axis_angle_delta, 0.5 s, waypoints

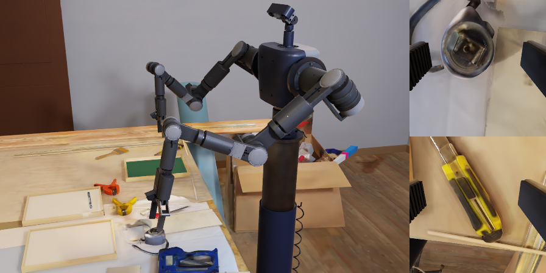R 458 -411 95, -1 2 -100, 0 -100 -2, 74. L 691 367 62, 21 0 -98, 5 -100 1, 74. Camera 992 1673 868, -32 -88 -34, -94 35 0

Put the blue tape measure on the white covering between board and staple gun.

left position: 0.6 0.9 -4.1; rotation: 0.28 -0.01 0.96 0.8
